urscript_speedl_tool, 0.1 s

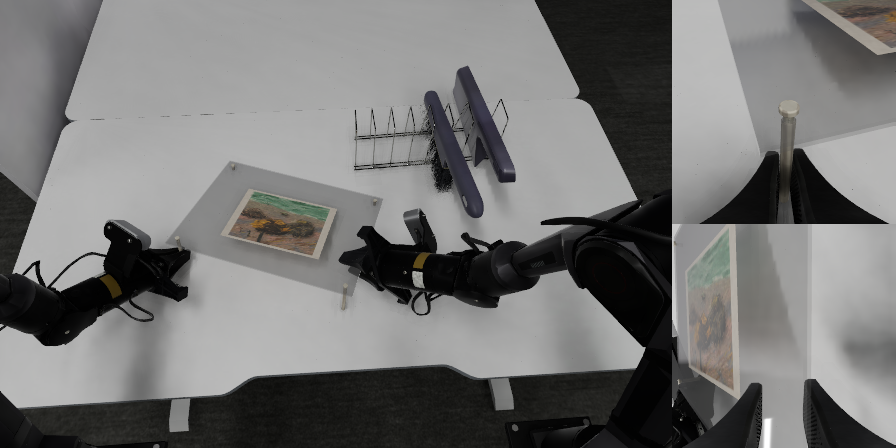R 29 649 293, -72 58 37, 45 81 -39, 22. L -278 677 320, 48 55 68, 84 -6 -54, 6. Camera 701, 0 87 49, 100 0 0

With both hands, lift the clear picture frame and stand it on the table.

speedl(in_tool([0.000, 0.000, 0.000, 0.00, 0.00, 0.00]), a=5) # right
rq_move(213) # right
speedl(in_tool([0.000, 0.000, 0.000, 0.00, 0.00, 0.00]), a=5) # left
rq_move(252) # left
